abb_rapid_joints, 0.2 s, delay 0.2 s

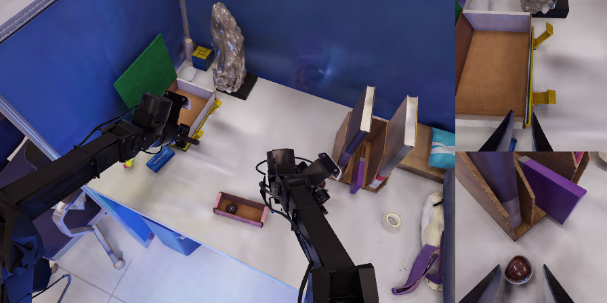R joints 19 139 108 -33 49 59, 548 -237 22, 51 -61 -61, -76 -65 1, 45. L joints -12 128 107 -23 -5 -2, 586 163 88, 68 -12 -72, -17 -99 0, 21. Camera 166 -77 747, 50 13 -86, 24 -97 0
T_ROB_R: MoveAbsJ [19.2,138.6,107.7,-32.8,49.2,58.5], vmax, fine, tool0;
T_ROB_R: g_MoveTo 45.1;
T_ROB_L: MoveAbsJ [-11.8,127.6,107.2,-23.2,-5.3,-2.4], vmax, fine, tool0;
T_ROB_L: g_MoveTo 21.3;

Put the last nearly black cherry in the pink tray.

T_ROB_R: MoveAbsJ [18.5,139.7,108.2,-31.5,48.0,57.4], vmax, fine, tool0;
T_ROB_R: g_MoveTo 44.7;
T_ROB_L: g_MoveTo 22.3;
